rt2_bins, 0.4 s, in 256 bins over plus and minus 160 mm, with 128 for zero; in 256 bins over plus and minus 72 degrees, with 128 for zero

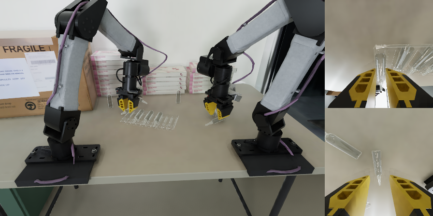R 169 -201 43, 0 0 -100, -88 -48 0, 40. L 239 145 35, -27 11 -96, -31 -95 -2, 17. Camera -454 42 411, 88 -5 -47, -5 -100 0

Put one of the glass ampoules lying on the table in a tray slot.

0 130 126 118 128 128 128 147 134 126 128 128 128 128 248
